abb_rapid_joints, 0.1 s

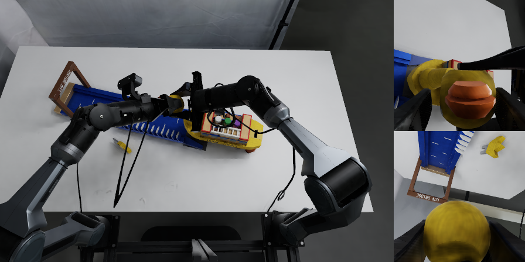R joints 46 101 -79 58 50 84, 318 45 256, 13 83 -54, -98 2 -21, 52. L joints -27 78 -65 -40 40 -5, 315 63 262, 46 -65 -60, -14 -73 67, 58. Camera -6 2 851, 38 -2 -92, -1 -100 2
T_ROB_R: MoveAbsJ [46.4,100.5,-79.4,58.4,49.9,83.8], vmax, fine, tool0;
T_ROB_R: g_MoveTo 52.1;
T_ROB_L: MoveAbsJ [-26.8,78.4,-64.6,-40.5,40.0,-4.8], vmax, fine, tool0;
T_ROB_L: g_MoveTo 57.9;

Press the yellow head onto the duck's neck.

T_ROB_R: g_MoveTo 11.1;
T_ROB_L: MoveAbsJ [-27.5,78.4,-64.5,-40.7,38.4,-4.5], vmax, fine, tool0;
T_ROB_L: g_MoveTo 57.8;
